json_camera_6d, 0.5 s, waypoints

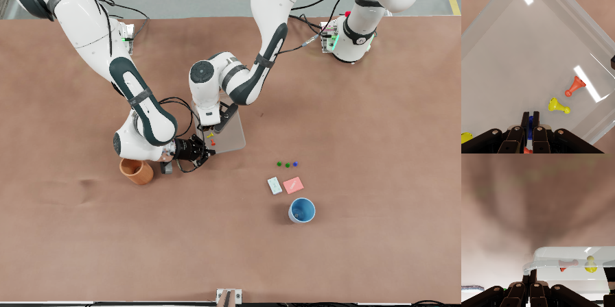R -71 -4 1077, 74 8 67, -21 -92 34, 4. L -76 -109 1133, 2 35 94, -58 77 -28, 8. Camera 1037, -2 -35 -94
{"right": {"position": [-0.071, -0.004, 1.077], "rotation": [-0.637, 0.393, 0.663, -0.211, -0.916, 0.341], "gripper": 0.004}, "left": {"position": [-0.076, -0.109, 1.133], "rotation": [0.817, 0.535, -0.215, -0.576, 0.769, -0.277], "gripper": 0.008}}

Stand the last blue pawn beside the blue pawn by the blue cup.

{"right": {"position": [-0.071, -0.003, 1.077], "rotation": [-0.637, 0.394, 0.663, -0.212, -0.916, 0.341], "gripper": 0.000}, "left": {"position": [-0.069, -0.123, 1.085], "rotation": [0.768, 0.596, -0.235, -0.640, 0.724, -0.257], "gripper": 0.000}}
